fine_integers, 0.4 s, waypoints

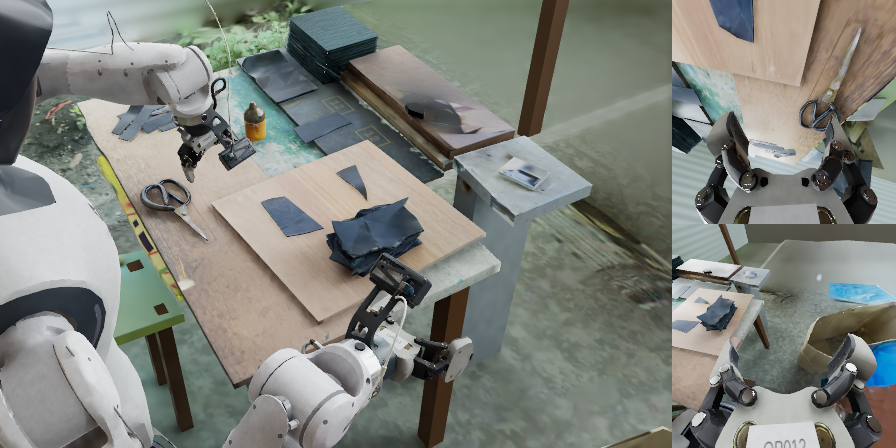R 461 -341 291, 93 26 -27, 27 -96 1, 126. L 427 363 108, 18 7 -98, -96 -22 -19, 110. Camera 25 -836 1035, 38 65 -66, 86 -50 0
46051,-34114,29086,-23561,-3317,-17946,12620,42653,36321,10762,-23264,18430,-1416,10951

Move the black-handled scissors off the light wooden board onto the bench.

46051,-34114,29086,-23561,-3317,-17946,12620,34656,37808,7339,-22815,20165,1551,10972
